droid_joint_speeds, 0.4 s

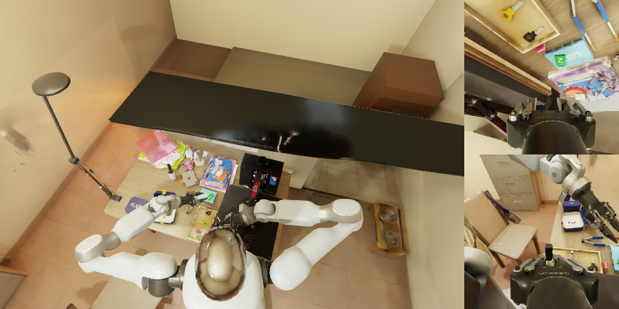R joints 35 36 -95 131 78 -17 -13, 259 38 251, -3 78 -62, 98 -9 -16, 14. L joints 28 -18 41 -105 119 -8 -20, 473 127 157, 41 -74 -54, 84 54 -10, 43. Camera -101 -20 1455, 56 -2 -83, -2 -100 1

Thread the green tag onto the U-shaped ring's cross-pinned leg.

[0.00, 0.00, 0.00, 0.00, 0.01, -0.01, 0.00, 1.00, -0.05, -0.17, 0.02, -0.06, -0.03, -0.51, 0.47, 0.57]
